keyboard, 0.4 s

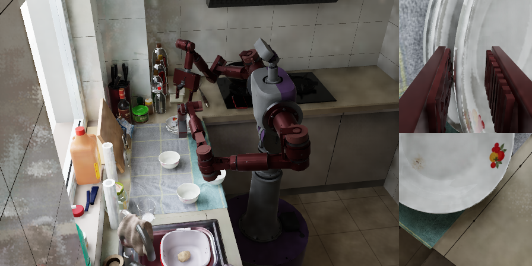R -91 1108 1966, -15 96 -23, -73 5 68, 92. L -100 1213 1819, -7 79 61, -7 -61 79, 17. Camera 1278, 0 56 83, 100 0 0

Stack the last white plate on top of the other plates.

L> d2 r23 s16 z2
